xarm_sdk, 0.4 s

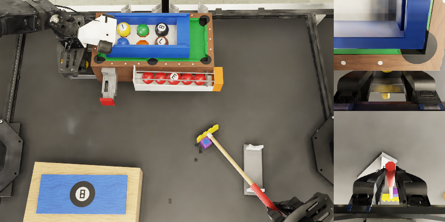R -133 -230 76, 27 19 -94, -56 83 1, 13. L 238 214 66, 0 -9 -100, -100 2 0, 34. Camera -144 -2 782, 33 0 -95, -1 -100 -1
right.set_servo_cartesian([-132.5, -230.4, 76.4, 179.6, 19.6, -146.0])
right.set_gripper_position(170)
left.set_servo_cartesian([237.5, 214.1, 66.0, -179.9, -5.1, -91.4])
left.set_gripper_position(453)

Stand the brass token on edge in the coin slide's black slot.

right.set_servo_cartesian([-133.6, -229.6, 77.3, 179.4, 19.5, -146.3])
right.set_gripper_position(0)
left.set_servo_cartesian([237.4, 213.8, 66.0, -179.9, -5.1, -91.4])
left.set_gripper_position(402)
